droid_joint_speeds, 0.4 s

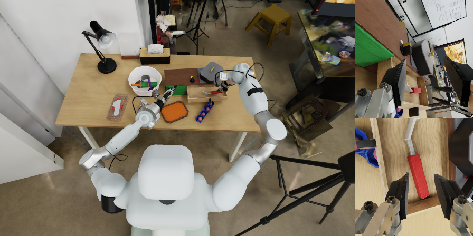R joints 35 47 -62 58 14 -11 -68, 709 -289 152, 37 22 -90, 93 0 38, 32. L joints 21 -55 17 -104 -121 -8 -27, 657 -9 203, 83 -53 -15, -4 -34 94, 43. Camera -146 -24 1243, 50 -1 -87, 2 -100 2

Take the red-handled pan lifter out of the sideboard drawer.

[0.05, 0.43, -0.20, -0.58, -0.18, 0.66, -0.31, 0.67, 0.32, -0.26, 0.22, 0.01, 0.83, -0.37, 0.61, 0.57]
